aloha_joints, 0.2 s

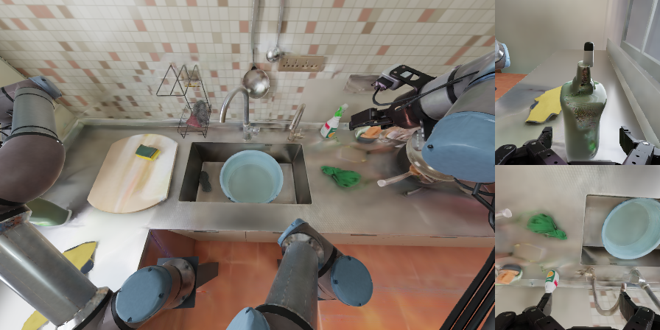R joints 44 -126 111 -94 -70 -41, 376 -347 615, 47 2 -88, 1 100 2, 88. L joints 125 -38 43 -37 -61 17, 327 827 389, -88 -4 -48, -4 100 0, 87. Camera 67 2 966, 49 -2 -87, -4 -100 0
[2.183, -0.664, 0.746, -0.640, -1.073, 0.300, 0.99, 0.774, -2.193, 1.929, -1.642, -1.223, -0.711, 1.00]

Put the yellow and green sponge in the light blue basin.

[2.180, -0.658, 0.732, -0.631, -1.073, 0.299, 1.00, 0.774, -2.193, 1.929, -1.642, -1.223, -0.711, 1.00]
